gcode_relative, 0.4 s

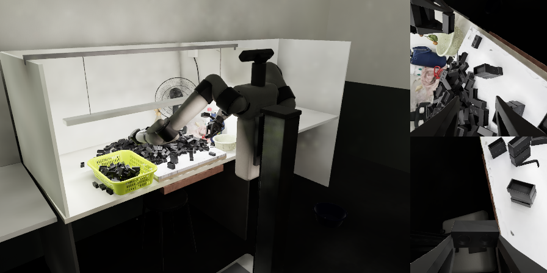R 420 -108 143, -19 77 -62, 90 -12 -42, 41. L 451 108 167, -6 -86 -51, -49 47 -73, 36. Camera -848 990 753, 72 -60 -34, -64 -77 0

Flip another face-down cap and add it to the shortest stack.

T1 G91 G1 X-3.1 Y16.0 Z10.2 A5.8 B2.4 C-1.7 S36.1
T2 G91 G1 X-1.1 Y-7.6 Z7.9 A-5.9 B1.5 C1.7 S37.8
